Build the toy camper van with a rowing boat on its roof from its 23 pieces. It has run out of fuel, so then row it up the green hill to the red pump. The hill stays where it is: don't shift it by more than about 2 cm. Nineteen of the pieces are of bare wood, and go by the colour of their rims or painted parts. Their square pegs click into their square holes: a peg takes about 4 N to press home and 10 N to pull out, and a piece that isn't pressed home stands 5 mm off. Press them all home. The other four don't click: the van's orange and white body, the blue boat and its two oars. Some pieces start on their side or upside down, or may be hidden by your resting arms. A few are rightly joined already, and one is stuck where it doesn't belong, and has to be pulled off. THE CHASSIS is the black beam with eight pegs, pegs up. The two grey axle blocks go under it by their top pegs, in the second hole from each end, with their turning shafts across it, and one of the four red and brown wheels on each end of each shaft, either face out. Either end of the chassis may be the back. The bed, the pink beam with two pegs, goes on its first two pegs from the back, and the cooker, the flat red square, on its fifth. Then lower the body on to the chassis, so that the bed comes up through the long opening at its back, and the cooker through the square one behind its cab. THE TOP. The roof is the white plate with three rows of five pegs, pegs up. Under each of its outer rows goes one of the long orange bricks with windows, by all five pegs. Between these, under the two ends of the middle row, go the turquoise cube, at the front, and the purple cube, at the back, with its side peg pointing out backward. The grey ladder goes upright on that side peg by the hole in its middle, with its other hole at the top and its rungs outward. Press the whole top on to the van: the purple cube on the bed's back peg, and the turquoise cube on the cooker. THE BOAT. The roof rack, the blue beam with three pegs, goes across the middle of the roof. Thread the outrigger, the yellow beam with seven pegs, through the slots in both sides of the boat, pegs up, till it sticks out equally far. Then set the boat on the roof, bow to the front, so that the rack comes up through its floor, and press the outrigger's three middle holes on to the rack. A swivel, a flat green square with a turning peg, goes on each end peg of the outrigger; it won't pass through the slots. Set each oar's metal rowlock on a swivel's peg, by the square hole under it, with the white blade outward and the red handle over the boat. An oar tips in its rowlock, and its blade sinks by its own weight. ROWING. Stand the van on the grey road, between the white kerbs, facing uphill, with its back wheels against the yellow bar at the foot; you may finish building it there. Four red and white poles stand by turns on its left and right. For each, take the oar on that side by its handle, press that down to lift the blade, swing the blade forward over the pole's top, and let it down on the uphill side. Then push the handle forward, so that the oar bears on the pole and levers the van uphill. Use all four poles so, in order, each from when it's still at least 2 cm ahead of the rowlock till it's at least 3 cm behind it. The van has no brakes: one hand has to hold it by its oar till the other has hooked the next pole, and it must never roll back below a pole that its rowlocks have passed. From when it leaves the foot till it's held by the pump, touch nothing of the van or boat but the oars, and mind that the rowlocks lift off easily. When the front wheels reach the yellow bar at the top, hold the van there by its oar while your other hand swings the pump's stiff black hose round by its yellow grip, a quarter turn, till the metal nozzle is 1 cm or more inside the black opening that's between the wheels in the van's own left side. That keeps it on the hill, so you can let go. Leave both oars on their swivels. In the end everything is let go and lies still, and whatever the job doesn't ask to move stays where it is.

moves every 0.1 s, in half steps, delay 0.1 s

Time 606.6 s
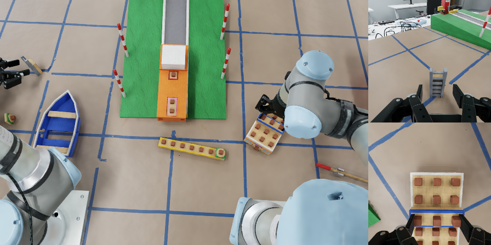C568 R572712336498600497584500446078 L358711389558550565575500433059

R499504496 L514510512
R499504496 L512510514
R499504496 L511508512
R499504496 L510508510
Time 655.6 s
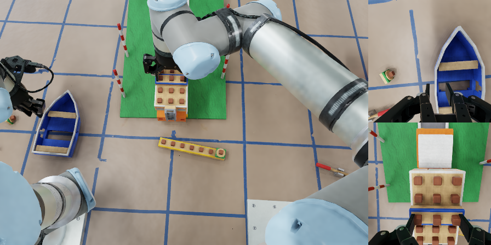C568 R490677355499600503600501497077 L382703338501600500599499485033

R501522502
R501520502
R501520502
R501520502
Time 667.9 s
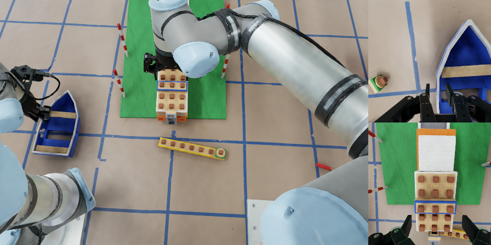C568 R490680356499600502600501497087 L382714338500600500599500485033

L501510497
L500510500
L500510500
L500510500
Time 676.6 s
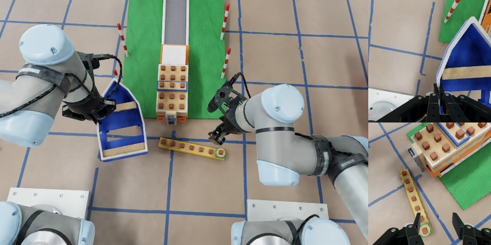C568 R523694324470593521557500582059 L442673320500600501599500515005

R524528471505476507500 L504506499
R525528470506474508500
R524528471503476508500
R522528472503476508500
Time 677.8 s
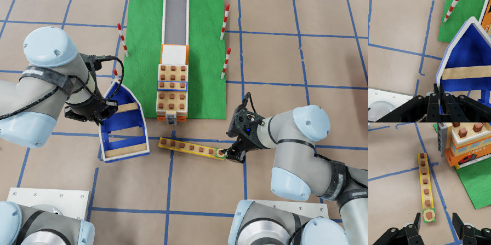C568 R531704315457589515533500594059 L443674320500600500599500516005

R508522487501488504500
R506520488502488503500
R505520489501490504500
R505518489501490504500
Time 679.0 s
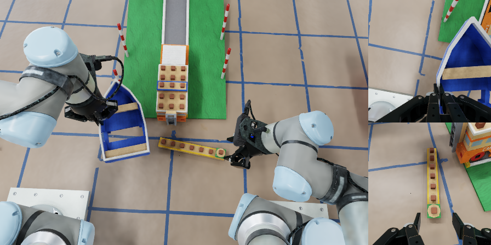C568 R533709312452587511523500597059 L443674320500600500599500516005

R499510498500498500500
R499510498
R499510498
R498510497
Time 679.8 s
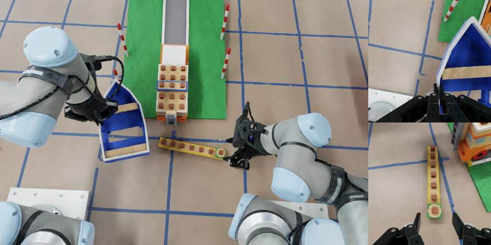C568 R533711311452587511522500598059 L443674320500600500599500516005

R499506498
R499506498
hold
hold
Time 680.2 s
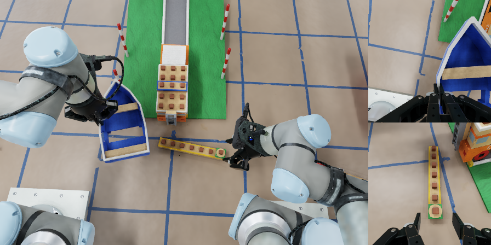C568 R532712311451587511521500598059 L443674320500600500599500516005

hold
hold
hold
R496510501
R492518503
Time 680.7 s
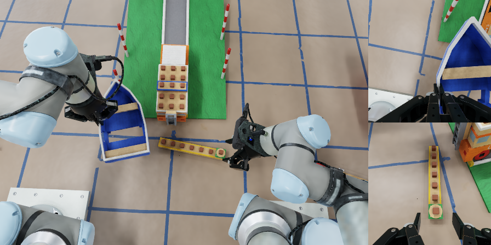C568 R532712311451587511521500598059 L443674320500600500599500516005

R490522502
R485524503
R485526503
R485526503
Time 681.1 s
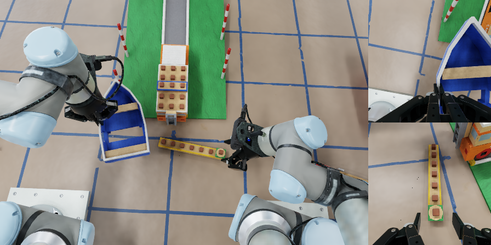C568 R531714312451587511521500598059 L443674320500600500599500516005

R485524503
R487522502
R487520502
R490518502
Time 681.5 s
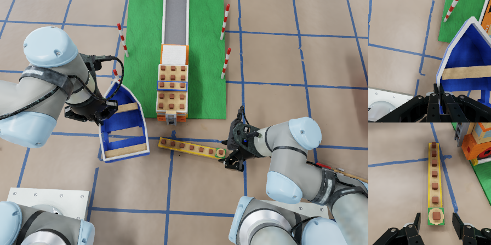C568 R530717312451587511521500598059 L443674320500600500599500516005

R490516502
R491514501
R491514501
R491512501
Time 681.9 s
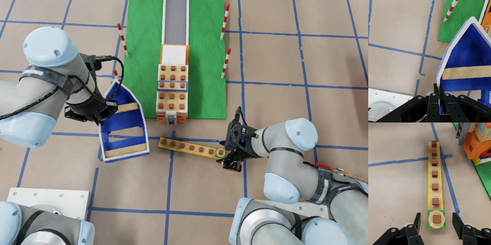C568 R528719312451587511521500598059 L443674320500600500599500516005

R493512500
R493510500
R494508502
R494508502
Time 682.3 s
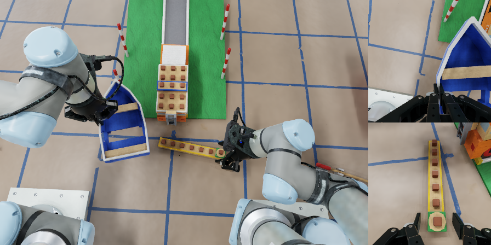C568 R528721312451587511521500598059 L443674320500600500599500516005

R496506501
R496506501
R496506501
R496506501
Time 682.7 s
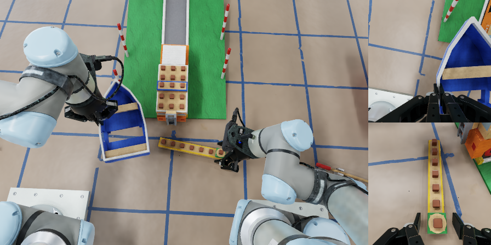C568 R527722312451587511521500598059 L443674320500600500599500516005

R496506501
R496506501
R496506501
R496506501
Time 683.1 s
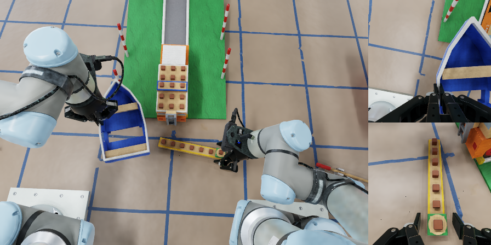C568 R527723313451587511521500598059 L443674320500600500599500516005

R496506501
R496506501
R496504501500498500460
R497502499500498500460
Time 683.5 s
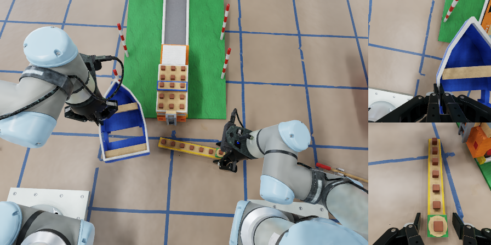C568 R526723313451587511521500598059 L443674320500600500599500516005

R497500499500498500460
hold
R498500501500500500460
R501500502500500500468
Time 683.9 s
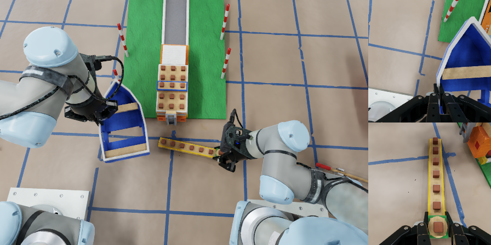C568 R526724312451587511521500598032 L443674320500600500599500516005

R501500502500500500468
R501500502500500500468
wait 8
R501488502
R501476502
R501466502
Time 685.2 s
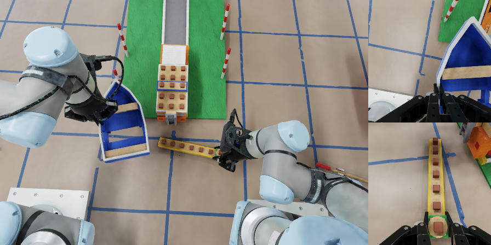C568 R526724312451587510521500598032 L443674320500600500599500516005

R502456506500498500490
R504452509500496500490
R505450511500492500490
R506450513500492500490
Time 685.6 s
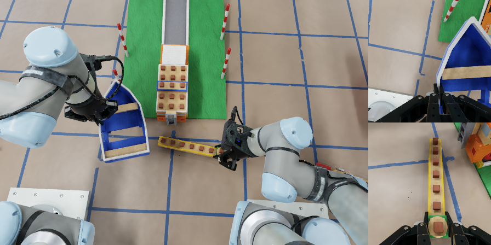C568 R526719313451587510520501598032 L443674320500600500599500516005

R507450514500490500490
R506454513502492499490
R507454514502490499490
R509454516502490499490
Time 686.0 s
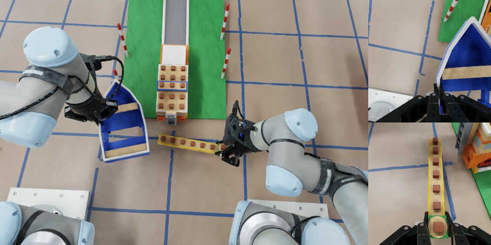C568 R527714314450586508517501599032 L443674320500600500599500516005

R510452518502488499490
R511452519500488500490
R511450519500488500490
R511450519500488500490
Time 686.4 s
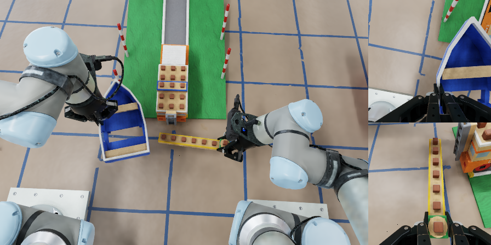C568 R527709316450587506512500599032 L443674320500600500599500516005

R511450519500488500490
R509458516500488500490
R510458518502488499490
R508458519502488499490
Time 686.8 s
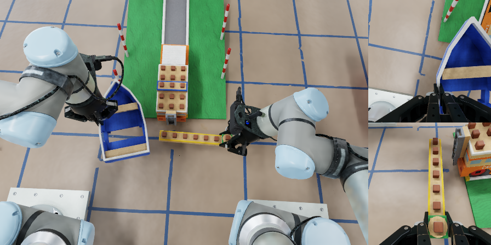C568 R529703318450586503507501600032 L443674320500600500599500516005

R509456520502488499490
R509454520501486502490
R509452520501486502490
R509452520500486500490
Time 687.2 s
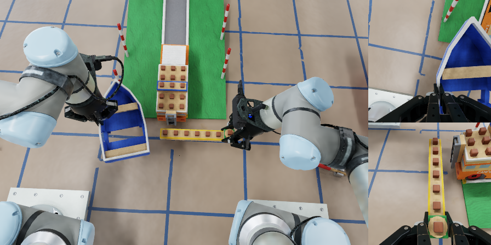C568 R530698320450586501502500600032 L443674320500600500599500516005

R510452522500486500490
R508458519500488500490
R508458519500488500490
R506458520500486500490
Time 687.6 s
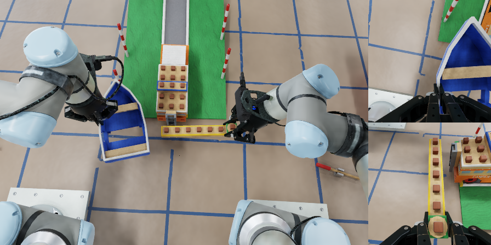C568 R531693322449586498496500600032 L443674320500600500599500516005

R505456521500486500490
R505454521500486500490
R505454521500486500490
R505452521500486500490
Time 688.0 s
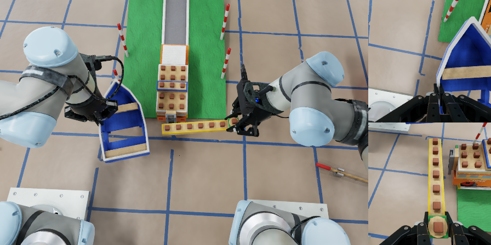C568 R531688324449586495491501600032 L443674320500600500599500516005

R504458519500488500490
R502458520500486500490
R498458521502486499490
R493456522502486499490
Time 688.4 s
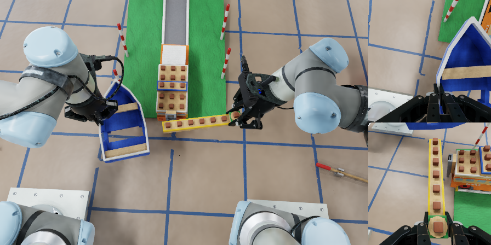C568 R532683327450586492486501599032 L443674320500600500599500516005

R492460520502486499490
R489468515500490500490
R486478507500492500490
R483488504
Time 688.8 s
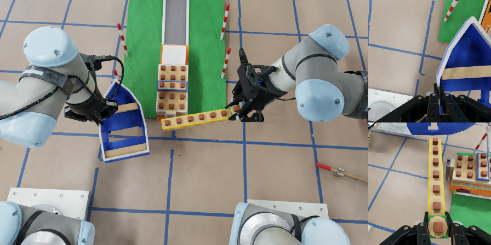C568 R531679329450586490480500598032 L443674320500600500599500516005

R481492501
R483496500
R484496501
R484496501
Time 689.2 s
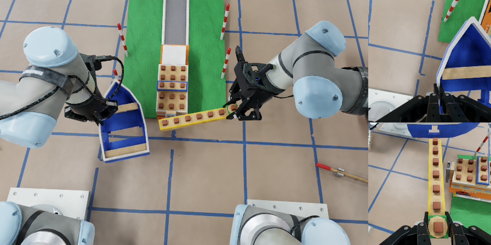C568 R529678329450586489479501598032 L443674320500600500599500516005

R488496501
R488496501
R490496500
R490496500
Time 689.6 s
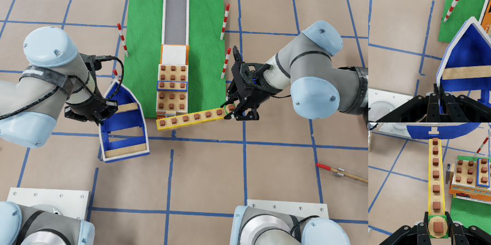C568 R528678329450586489479501598032 L443674320500600500599500516005

R490496500
R490496500
R490498500
R492498498
